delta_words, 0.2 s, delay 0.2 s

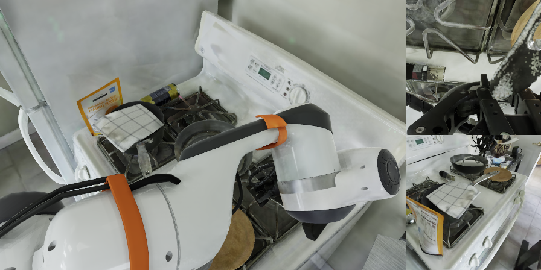R 129 649 419, -43 79 44, -71 1 -70, 25. Camera 791, 0 74 67, 100 0 0

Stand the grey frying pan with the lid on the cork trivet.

R right 5 up 23 near 71 ccw 3 tipleft 1 close 25
